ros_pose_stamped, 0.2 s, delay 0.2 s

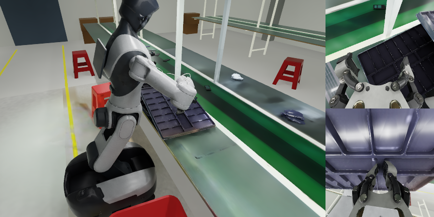R 286 -181 88, 1 20 -98, -5 -98 -20, 14. L 362 438 209, 76 -32 -57, -40 -92 0, 121. Camera -328 -1237 856, 36 78 -52, 91 -42 0
right_pose: {position: {x: 0.2857, y: -0.1809, z: 0.0881}, orientation: {x: -0.995, y: 0.028, z: -0.003, w: 0.100}}
right_gripper: {position: 0.0141}
left_pose: {position: {x: 0.3615, y: 0.4379, z: 0.2093}, orientation: {x: 0.867, y: -0.180, z: 0.455, w: 0.092}}
left_gripper: {position: 0.1206}

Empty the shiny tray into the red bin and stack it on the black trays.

right_pose: {position: {x: 0.2957, y: -0.0776, z: 0.0866}, orientation: {x: -0.996, y: -0.008, z: -0.001, w: 0.087}}
right_gripper: {position: 0.0000}
